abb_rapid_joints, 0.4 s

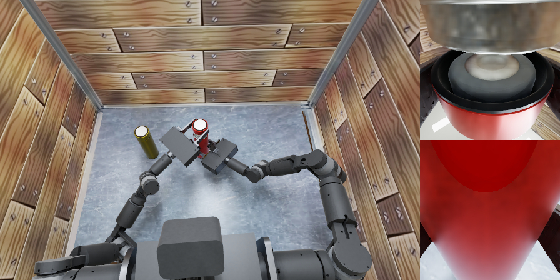R joints -19 78 132 71 -59 -43 -22, 544 -23 110, 68 68 -27, 71 -70 0, 65. L joints -100 -106 129 -96 -38 16 -139, 544 -23 273, 63 -75 21, 77 64 -1, 68. Camera 7 -35 1117, 49 -3 -87, -7 -100 -1
T_ROB_R: MoveAbsJ [-19.3,78.1,132.3,71.0,-58.9,-43.0,-21.9], vmax, fine, tool0;
T_ROB_R: g_MoveTo 65.4;
T_ROB_L: MoveAbsJ [-100.1,-106.3,129.2,-95.5,-38.2,15.8,-139.3], vmax, fine, tool0;
T_ROB_L: g_MoveTo 67.7;

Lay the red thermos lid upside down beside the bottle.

T_ROB_R: MoveAbsJ [-19.3,78.1,132.2,70.3,-59.6,-42.8,-21.2], vmax, fine, tool0;
T_ROB_R: g_MoveTo 52.3;
T_ROB_L: MoveAbsJ [-100.3,-105.6,129.7,-95.5,-37.6,15.2,-140.2], vmax, fine, tool0;
T_ROB_L: g_MoveTo 51.9;
